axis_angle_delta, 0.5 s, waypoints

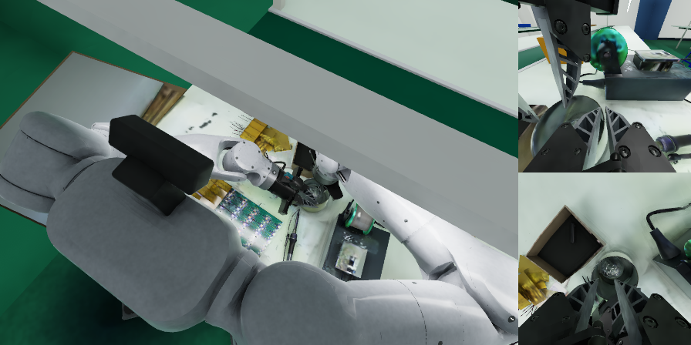R 346 -135 93, 8 6 -99, -59 -80 -10, 24. L 296 -155 56, 18 -86 -48, -98 -20 0, 7. Camera 3 -156 820, 35 22 -91, 53 -85 0

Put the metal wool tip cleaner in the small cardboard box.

right position: -0.6 -0.4 -6.2; rotation: 0.07 0.98 0.20 3.3; gripper: 2.4
left gripper: 0.0
